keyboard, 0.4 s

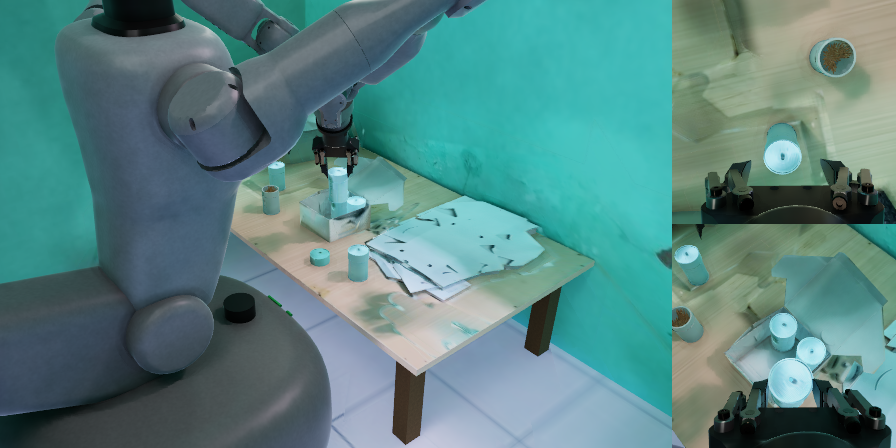R 1 591 1223, 3 87 50, 100 0 -6, 41. L -154 653 1477, -8 99 15, -90 0 -44, 69. Camera 755, 0 50 86, 100 1 0

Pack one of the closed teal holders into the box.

R> a8 f12 w15 e3 x41 L> f1 x1
